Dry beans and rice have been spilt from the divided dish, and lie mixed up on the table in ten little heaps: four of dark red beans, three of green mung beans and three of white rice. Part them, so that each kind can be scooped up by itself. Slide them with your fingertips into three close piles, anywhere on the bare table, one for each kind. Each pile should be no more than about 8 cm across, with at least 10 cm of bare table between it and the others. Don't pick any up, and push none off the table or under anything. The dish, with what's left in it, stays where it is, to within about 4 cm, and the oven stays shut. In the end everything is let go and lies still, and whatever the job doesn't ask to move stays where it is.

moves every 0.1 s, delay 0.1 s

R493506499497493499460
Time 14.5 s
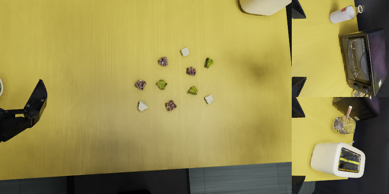C575 R631623310478558578597501526108e629611187 L466624279521559578597500474108e478587150

R485511497493485498460
R483514496491482496460
R484515496491482496460
R483515496492482496460
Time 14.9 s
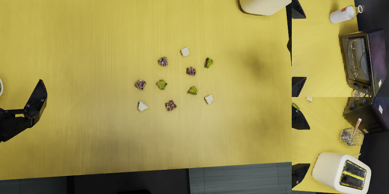C575 R625627309466566567590501544066e639607190 L466624279521559578597500474108e478587150

R483515497493482495460
R482515496493482494465
R482515496493482494479
R482514496493481494490
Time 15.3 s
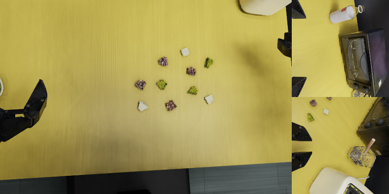C575 R618633307456574550576501565020e653600196 L466624279521559578597500474108e478587150

R483514497493481493500e531476527
R484514497494482492500
R484514496495482492500
R483515496495482493500
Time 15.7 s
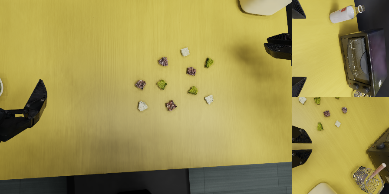C575 R611639305453582532557500582014e664591207 L466624279521559578597500474108e478587150

R483515496495482492500
R484514497496481491500
R483513497497481491500
R484513497497482491500
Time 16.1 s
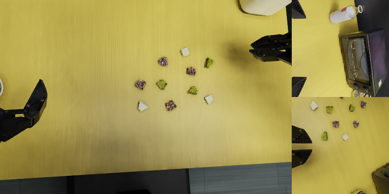C575 R604645303458590513531500595014e669584221 L466624279521559578597500474108e478587150

R483513497498482492500
R483513498499482492500
R483514497499482491500
R482513497499481491500
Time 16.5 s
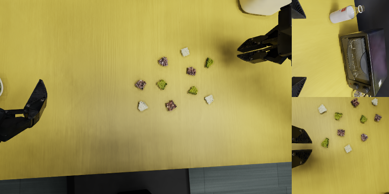C575 R598651302468595502506500600014e667582233 L466624279521559578597500474108e478587150

R481513497500481491500
R482513498501482491500
R482514496501482492500
R482514496501482492500
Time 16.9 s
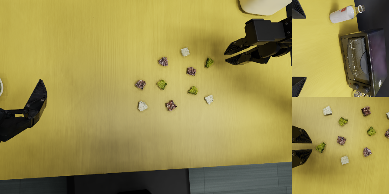C575 R592655300479598497483500599014e663584241 L466624279521559578597500474108e478587150

R483514496501482492500
R488508498501489495500
R491507498501491496500
R491509499502489495500
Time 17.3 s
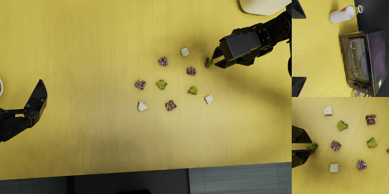C575 R586660300490599496462500593014e658586247 L466624279521559578597500474108e478587150

R489509497502489495500
R493505497501494497500
R495504498501495498500
R495505499501494498500
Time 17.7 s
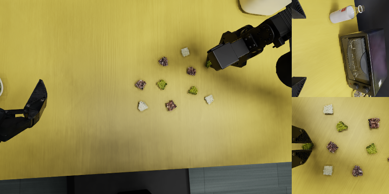C575 R583662299495600498453500588014e655587249 L466624279521559578597500474108e478587150

R494506498501494497500e496497509
R495505499501494497500e496496510
R495504500501494497500
R495505500501494498500
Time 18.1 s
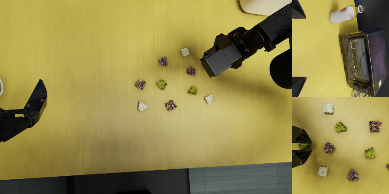C575 R581664299499600499445500583014e654587252 L466624279521559578597500474108e478587150

R496503498501496499500
R499502499
hold
hold
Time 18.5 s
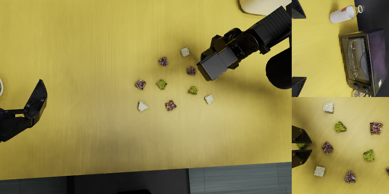C575 R580665298500600500442500581014e653587253 L466624279521559578597500474108e478587150

hold
R499506497500503500500
R498511495499506500500
R497511493499504500500
R499510496
R500510498
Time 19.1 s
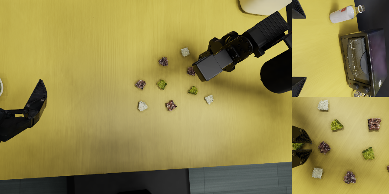C575 R579668297500600501446499584014e652589252 L466624279521559578597500474108e478587150

R501510499
R500508499
R500508498
R500507498
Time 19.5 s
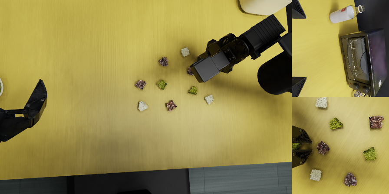C575 R580671297500600501446499584014e651590252 L466624279521559578597500474108e478587150

R500506498
R500506499
R500504499
R500503499
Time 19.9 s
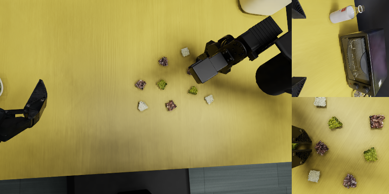C575 R580672297500600501446499584014e651590251 L466624279521559578597500474108e478587150

R501503499
R501503499
R501503499
R501503498
R501503498
R501503499
R501503499
R501503498
R501503498
R501503499
R501503499
R501500498
R501496498
R492497494499498500500
R484499490499497500500
R479500488500490500500
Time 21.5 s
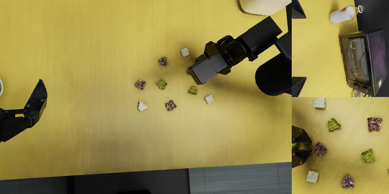C575 R577672295500600500445500583014e650590252 L466624279521559578597500474108e478587150

R479500488500484500500
R480499487500481500500
R480499485500481500500
R479500479500485500500
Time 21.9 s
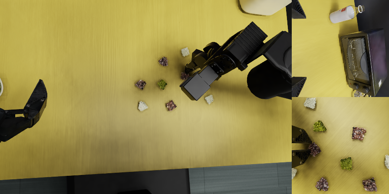C575 R569672290500600500426500567014e647591254 L466624279521559578597500474108e478587150

R476500474500488500500
R482500479499492500500
R485500480499498500500
R485500478500502500500
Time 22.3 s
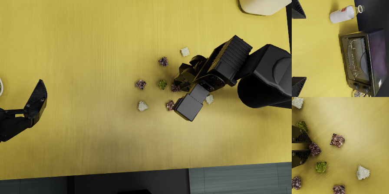C575 R563671283500600500419500559014e644593255 L466624279521559578597500474108e478587150

R483500477499503501500e490506502
R488501482499504501500e492503504
R496495495
R500491500
